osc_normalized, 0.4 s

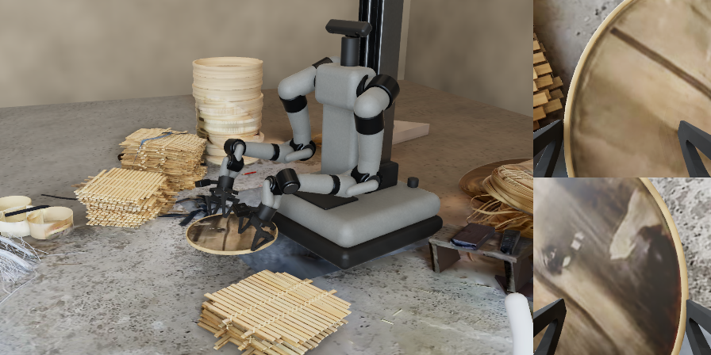R 420 -210 128, 46 30 -84, 2 -94 -33, 90. L 448 13 130, 45 -26 -85, -13 -97 23, 90. Base. Camera 1312 1315 908, -55 -76 -34, -81 58 0

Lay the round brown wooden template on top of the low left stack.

[0.130, 0.471, -0.021, -0.042, 0.014, 0.082, -0.98, 0.063, 0.545, -0.003, 0.019, 0.000, 0.111, -0.98, 0.000, 0.000, 0.000]
